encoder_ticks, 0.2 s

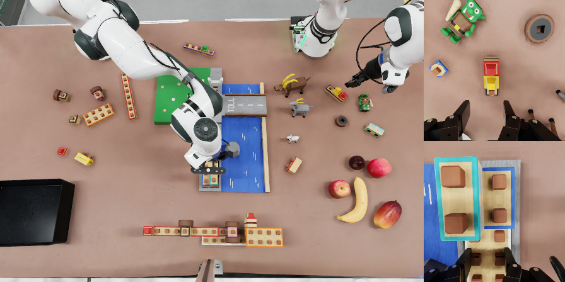R joints 40 67 5 -47 -4 114 45, 582 12 36, -1 1 -100, -2 -100 -1, 46. L joints 9 -22 10 -162 -3 126 -22, 274 601 131, -21 -17 -96, 67 -74 -1, 48. Camera 855 34 1047, -33 -1 -94, 0 100 -2
2498,2807,2102,1518,2007,3345,2558,46,2145,1799,2165,202,2018,3484,1797,48

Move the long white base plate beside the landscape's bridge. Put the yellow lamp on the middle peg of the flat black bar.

2499,2813,2101,1521,2005,3349,2560,6,2145,1799,2165,202,2018,3484,1797,48
